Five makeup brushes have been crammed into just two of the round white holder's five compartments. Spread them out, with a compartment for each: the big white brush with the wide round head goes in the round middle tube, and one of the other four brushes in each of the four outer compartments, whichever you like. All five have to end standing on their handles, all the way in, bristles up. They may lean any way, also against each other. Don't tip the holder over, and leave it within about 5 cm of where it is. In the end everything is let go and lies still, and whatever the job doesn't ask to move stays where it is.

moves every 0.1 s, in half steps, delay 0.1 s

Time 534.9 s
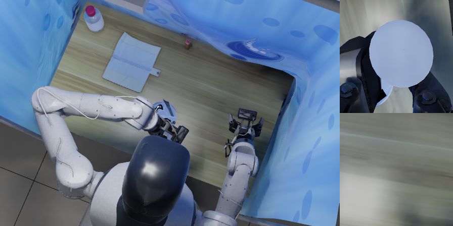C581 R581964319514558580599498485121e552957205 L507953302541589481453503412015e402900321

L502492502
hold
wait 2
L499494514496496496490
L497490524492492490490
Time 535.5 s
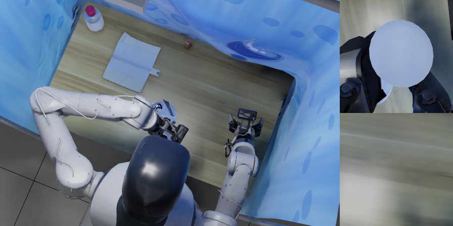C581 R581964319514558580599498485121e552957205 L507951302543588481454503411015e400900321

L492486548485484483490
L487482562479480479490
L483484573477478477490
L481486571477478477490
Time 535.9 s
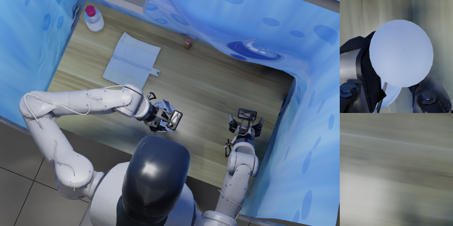C581 R581964319514558580599498485121e552957205 L506947312556579477464498407015e392899316

L479496563479480479490
L482502555481482481490
L484522539487488487490
L489538528492492494490
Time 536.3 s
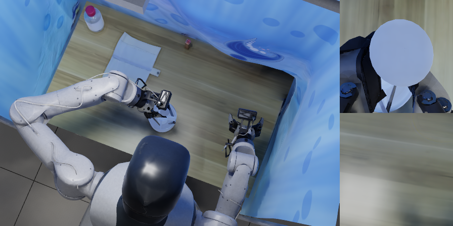C581 R581964319514558580599498485121e552957205 L503945324571566474475490404015e385899311

L493560512494496498490
L494574504e508540492
L496554496e506532492
L498552498
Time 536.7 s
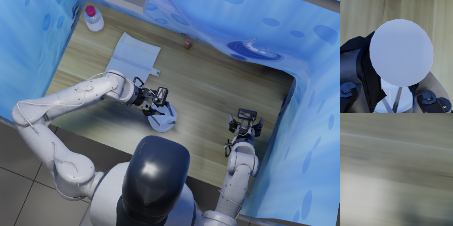C581 R581964319514558580599498485121e552957205 L501956327573564475477488403015e385904309

L500562502
L496562498
L496558496
L496562498
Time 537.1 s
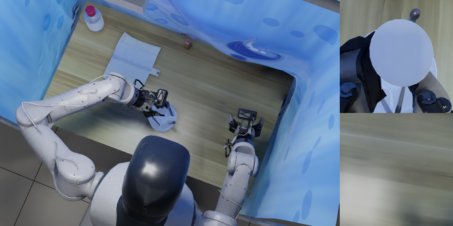C581 R581964319514558580599498485121e552957205 L501967328573564475477488403015e387908309

L496556496
L498540496
L498520496500500500535
L498510496500500502535
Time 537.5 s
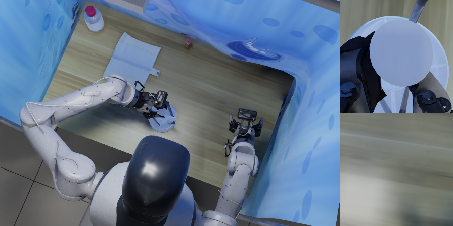C581 R581964319514558580599498485121e552957205 L501975328573564475477488403018e389912308

L498504496498500502529
L500502498498500500510
hold
hold
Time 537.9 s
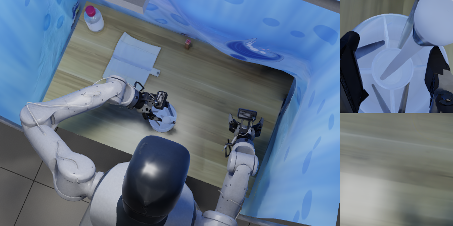C581 R581964319514558580599498485121e552957205 L501976328573564475477488403049e389912308

hold
hold
L498486500
L498472502
L498450506
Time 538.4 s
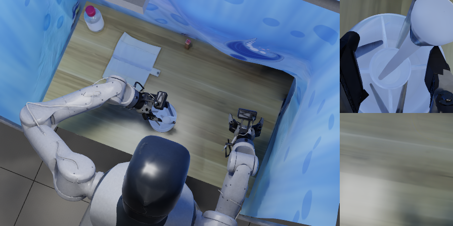C581 R581964319514558580599498485121e552957205 L500975328572564474477487404049e388911308

L498436510
L498426510
L500420510
L500418508502500498519
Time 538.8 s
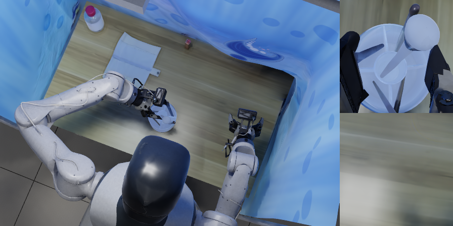C581 R581964319514558580599498485121e552957205 L500963328572564474477486404049e386906309

L500420508502500498519
L500442506502500500513
L500460506
L500480504
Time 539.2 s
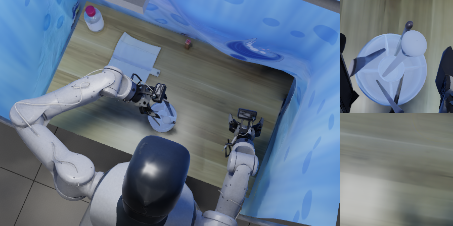C581 R581964319514558580599498485121e552957205 L499950329572564474477487404068e384901309

L500490504
L500496502
L500496502
hold
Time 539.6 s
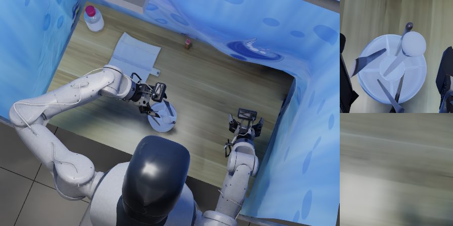C581 R581964319514558580599498485121e552957205 L499949330572564474477487404068e384901309

hold
hold
hold
hold
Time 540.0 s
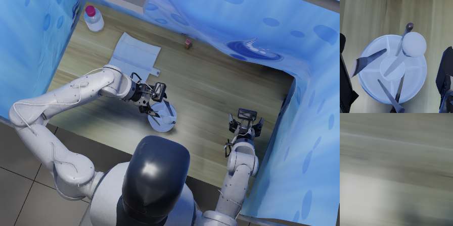C581 R581964319514558580599498485121e552957205 L499948330572564474477487403068e384901309

hold
hold
hold
hold
